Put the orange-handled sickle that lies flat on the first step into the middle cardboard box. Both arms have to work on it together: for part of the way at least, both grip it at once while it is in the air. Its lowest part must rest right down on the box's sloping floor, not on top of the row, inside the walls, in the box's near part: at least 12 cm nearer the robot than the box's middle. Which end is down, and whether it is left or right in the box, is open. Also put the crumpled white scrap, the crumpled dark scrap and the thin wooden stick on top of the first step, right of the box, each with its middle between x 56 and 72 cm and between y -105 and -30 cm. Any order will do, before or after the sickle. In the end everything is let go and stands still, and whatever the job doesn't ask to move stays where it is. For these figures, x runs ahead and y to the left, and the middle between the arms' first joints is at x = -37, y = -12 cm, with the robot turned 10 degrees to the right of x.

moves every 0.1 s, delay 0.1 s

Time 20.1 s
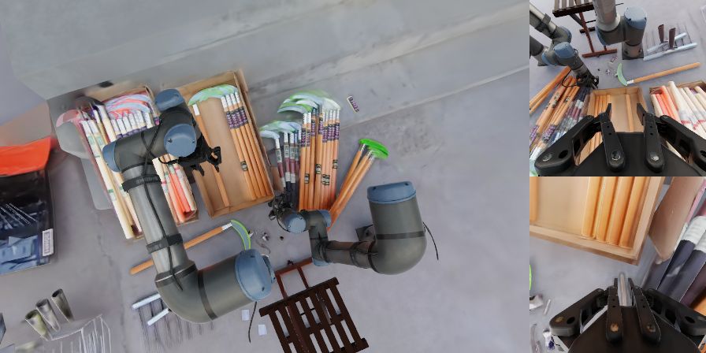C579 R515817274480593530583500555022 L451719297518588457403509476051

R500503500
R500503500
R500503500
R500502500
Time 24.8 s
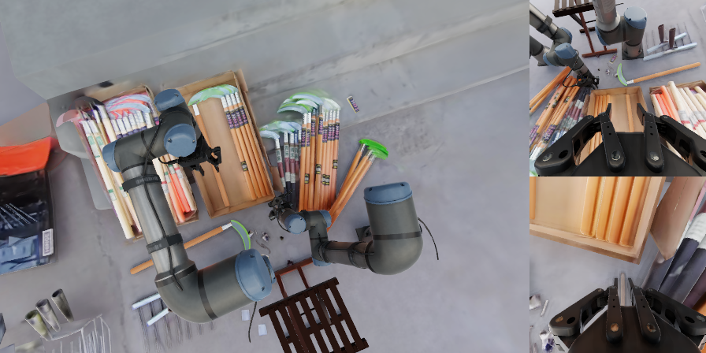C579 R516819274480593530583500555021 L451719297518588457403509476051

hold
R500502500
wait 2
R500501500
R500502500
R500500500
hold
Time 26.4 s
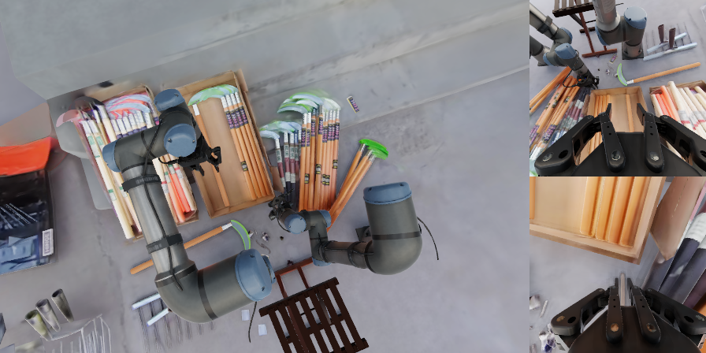C579 R515818274479593530583500555013 L451719297518588457403509476051

R501501500500500500493
R501501500500500500493
R501501500500500500493
hold
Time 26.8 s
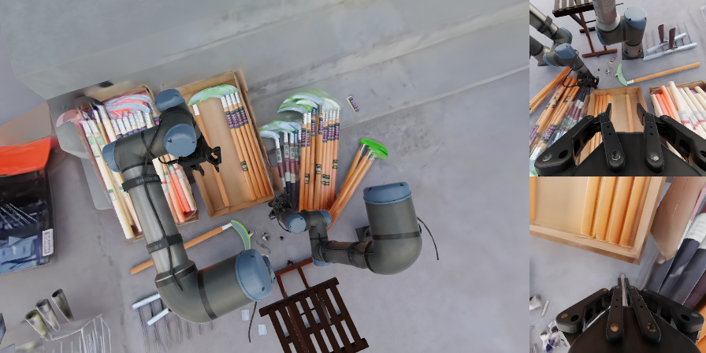C579 R515818274479593530583500555008 L451719297518588457403509476051

hold
hold
R500493500
R500484500
R500467500
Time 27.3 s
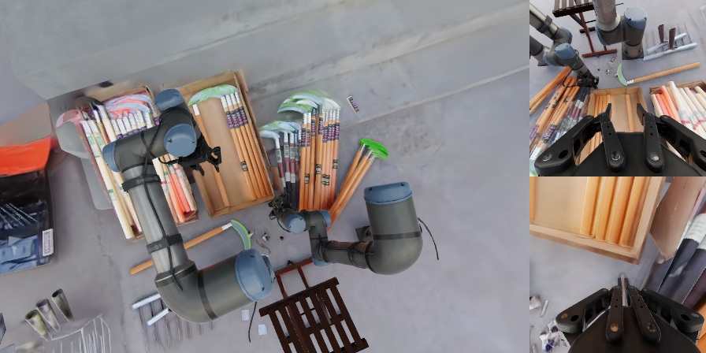C579 R516816274480593531583500555008 L451719297518588457403509476051

R499456500
R502441507
R505432514500500502493
R514432531502501502493
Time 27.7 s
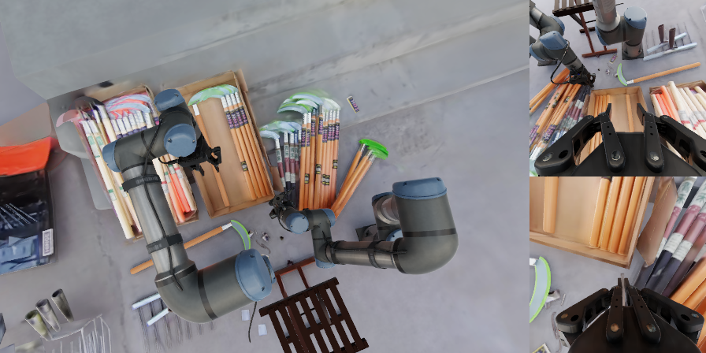C579 R516801276480593531583500555008 L451719297518588457403509476051

R520438543503502503493
R527452558504503502493
R530460564504503503493
R533469569504503502493
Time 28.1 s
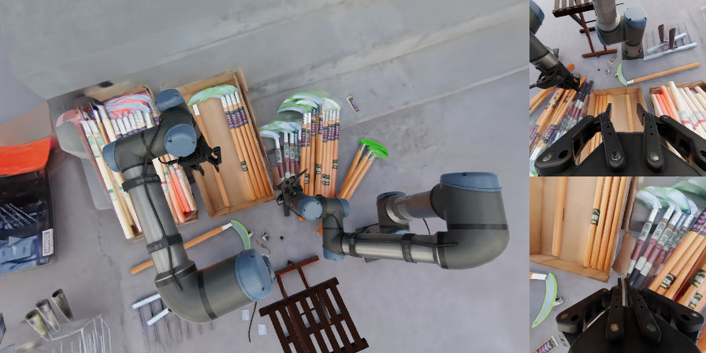C579 R526778295478591535585500553008 L451719297518588457403509476051

R533470569504502503493
R533471569504502503493
R533470569504502503493
R532470570504503503493
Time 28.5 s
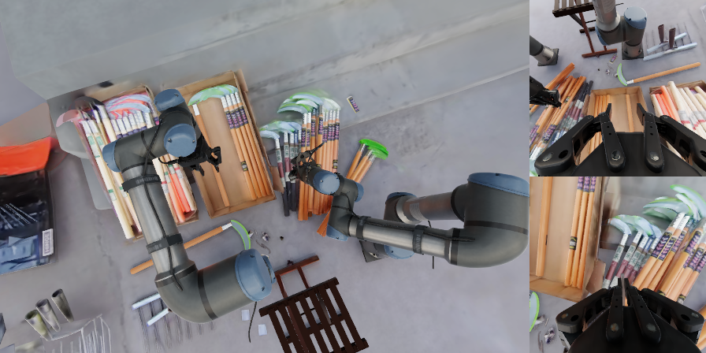C579 R538768321477589540586500550008 L451719297518588457403509476051

R532471570504503503493
R530473572505503502493
R529475573505503502493
R524477575504503502493
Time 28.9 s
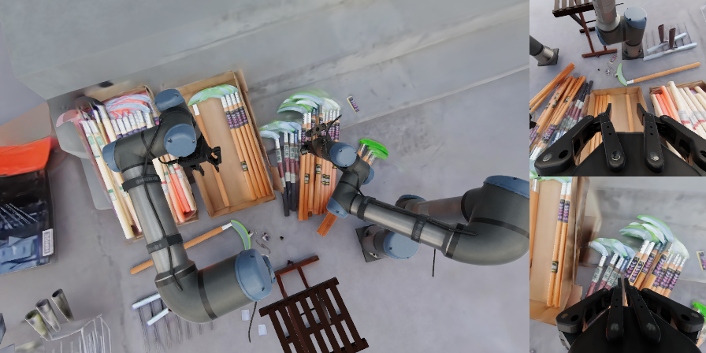C579 R548759344476586545588500547008 L451719297518588457403509476051

R522479576504503503493
R518481578504503502493
R516483579505503502493
R511486580505502502493
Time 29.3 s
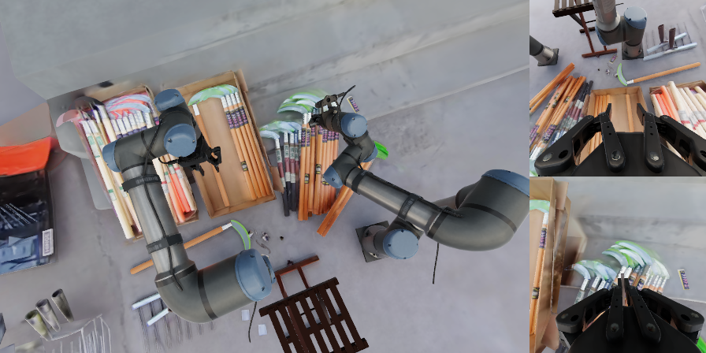C579 R556751376475582551590500543008 L451719297518588457403509476051

R508488581505502502493
R503491581504502502493
R501493582504503502493
R497496581504503502493
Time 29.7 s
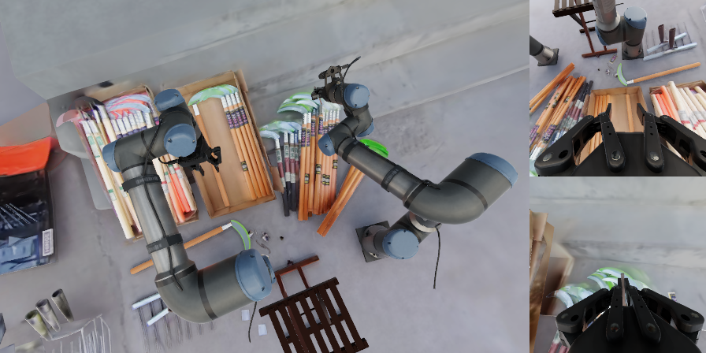C579 R557747406474579556591500541008 L451719297518588457403509476051

R494498582504503502493
R491499581504503501493
R491501581504502501493
R491501581504502501493
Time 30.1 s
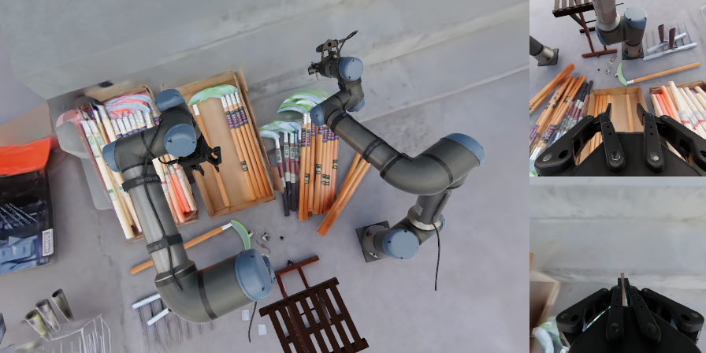C579 R554746436475575562593500537008 L451719297518588457403509476051

R491501582504502502493
R490505578504503502493
R490509575503503501493
R490520562502502501493
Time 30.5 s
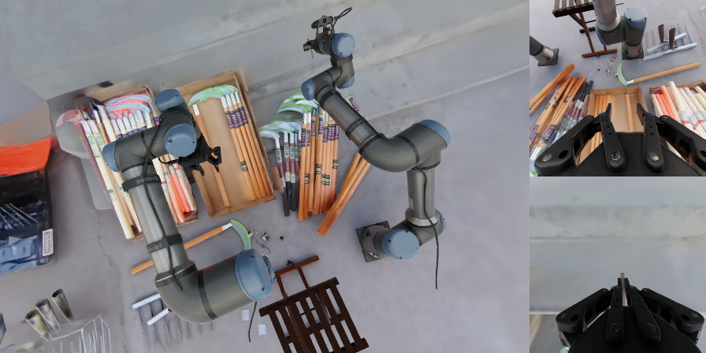C579 R550747465475571566594500535008 L451719297518588457403509476051

R491527553502501500493
R492534535
R493533527
R495527515
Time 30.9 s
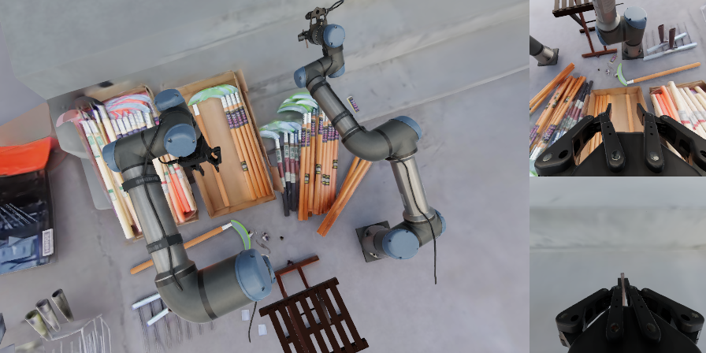C579 R547756479476570567594500534008 L451719297518588457403509476051

R496521511
R498511504
R499505502
hold
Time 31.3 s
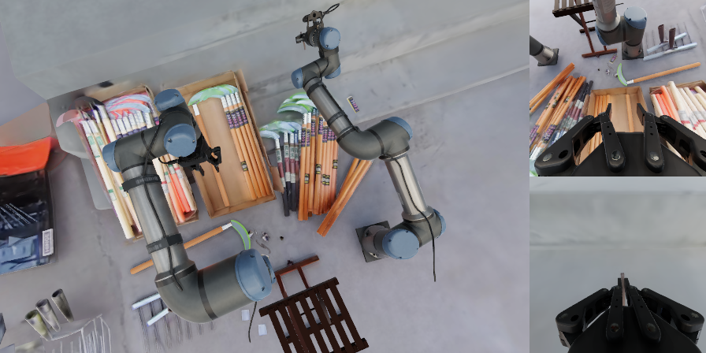C579 R546762483476570567594500534008 L451719297518588457403509476051

hold
R500500500500500500528
R500500500500500500528
R501493497500500500528
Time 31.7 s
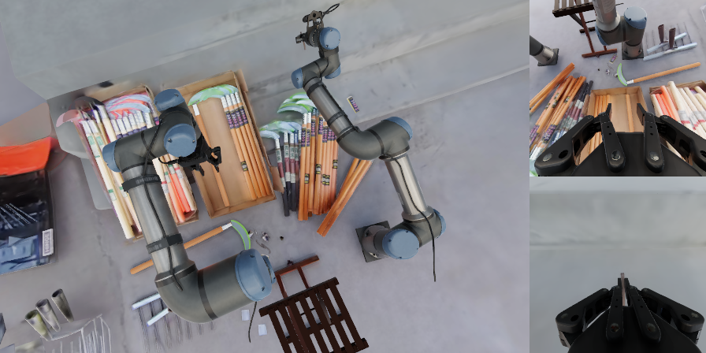C579 R546762483476570567594500534014 L451719297518588457403509476051

R503486495500500500515
R505473486500498500500
R506464480500497500500
R507460463499491498500
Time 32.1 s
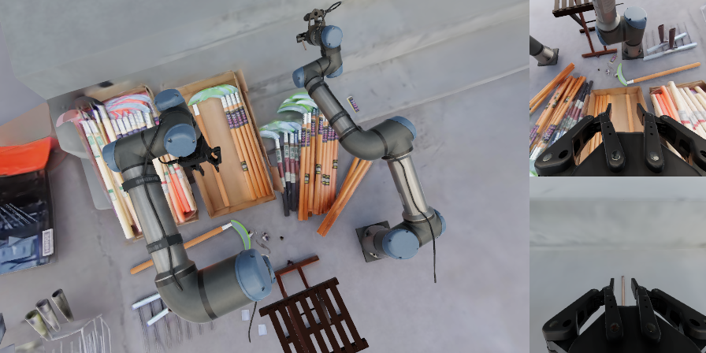C579 R548755479475570566593500536036 L451719297518588457403509476051

R507462451499486497500
R506474437499477496500
R504485432499472496500
R503494430498469495500
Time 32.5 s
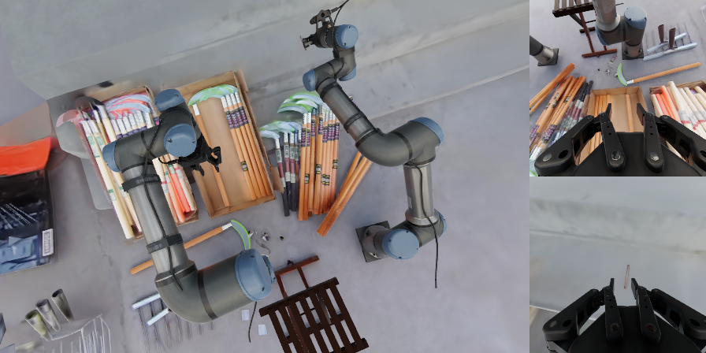C579 R550746458463573557581496558036 L451719297518588457403509476051

R502496430498468494500
R503498432498468494505
R503499432498468494505
R503499432498468494506
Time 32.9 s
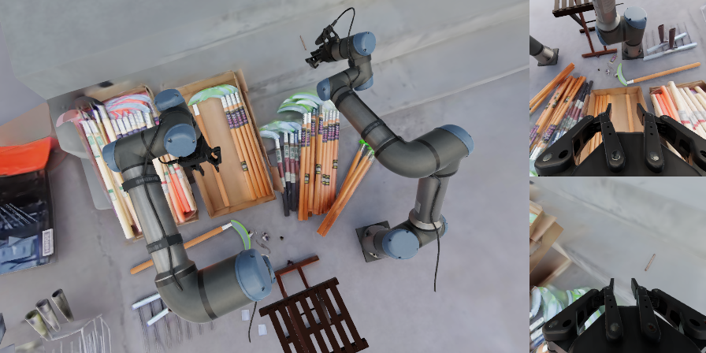C579 R551746433449578536551494586040 L451719297518588457403509476051

R503499432498468494500
R502500431499467494500
R501500431499468494500
R499502430500468494500
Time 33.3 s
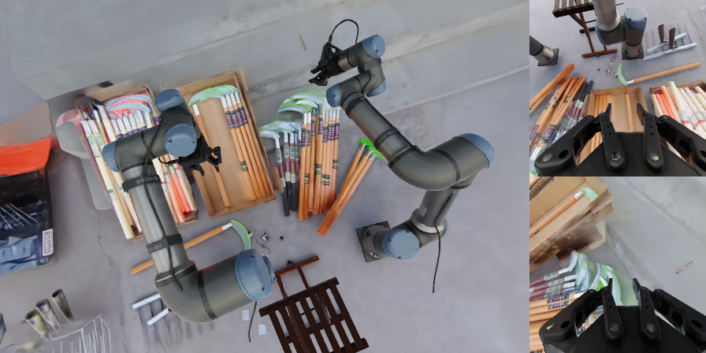C579 R552746407445583512511493599042 L451719297518588457403509476051

R497503430500469495500
R495505429501469495500
R493506429501469495500
R491508429502469495505
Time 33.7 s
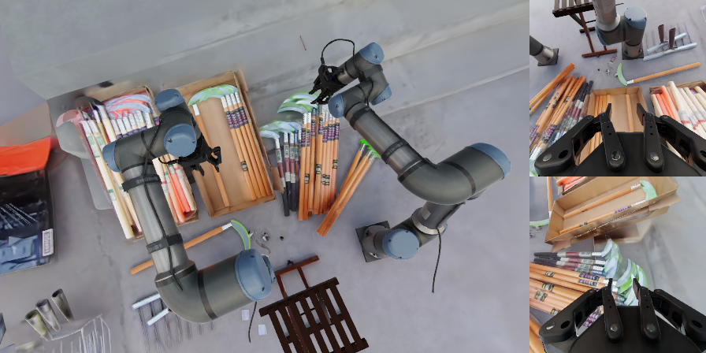C579 R551748381450586491471493596042 L451719297518588457403509476051

R490509430502469496505
R488510430503469497506
R487511431504469497500
R484514431505469497500
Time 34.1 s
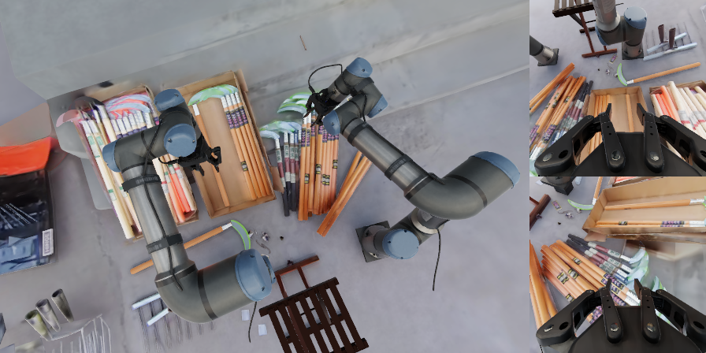C579 R547752356461589476436492577048 L451719297518588457403509476051

R483515433505469497500
R481516434506469498500
R480516436506469499500
R478517438507469500500
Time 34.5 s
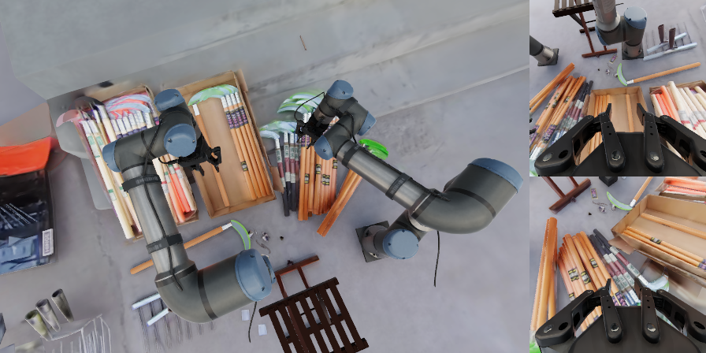C579 R541757334473592470414491549048 L451719297518588457403509476051

R477518440507468500500
R477518440508468500506
R477518440508468500506
R477518441508468500506
